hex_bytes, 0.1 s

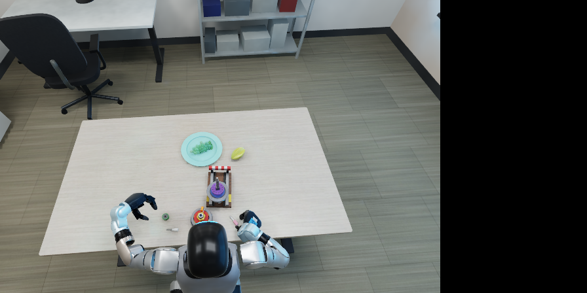R 80 1185 359, -73 61 30, 48 14 87, 37, tips -56 59 113, -53 105 120, -62 49 36. L -324 1072 371, 50 81 -32, 51 3 86, 43, tips 4 55 125, 4 107 131, 42 42 54. Camera 1215, -1 83 56, 100 1 0

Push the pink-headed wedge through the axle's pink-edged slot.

7EC801827800800800A738008008008008008008008008008008008008008008007EB800800800800800800800800800
